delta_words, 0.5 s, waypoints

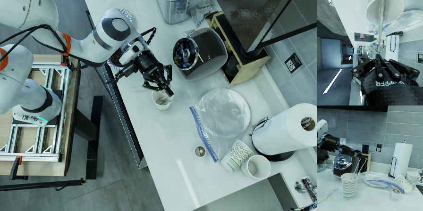R 36 841 310, 61 31 -73, 77 0 64, 5. Camera 1071, 0 95 30, 100 0 0

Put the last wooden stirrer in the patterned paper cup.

R left 4 down 1 near 2 tipaway 0 close 5
